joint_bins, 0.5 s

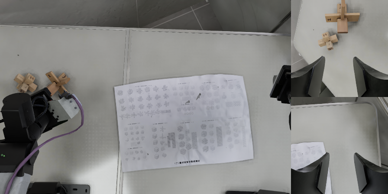R joints -4 70 52 -19 0 0, 356 -335 174, 80 -6 -60, -7 -100 1, 47. L joints 3 56 45 -41 4 63, 262 342 150, 62 -4 -78, -69 -50 -53, 53. Camera 146 42 1028, 17 1 -99, 4 -100 0

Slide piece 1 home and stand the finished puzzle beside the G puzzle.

128 128 128 128 128 128 140 128 128 128 129 127 128 154
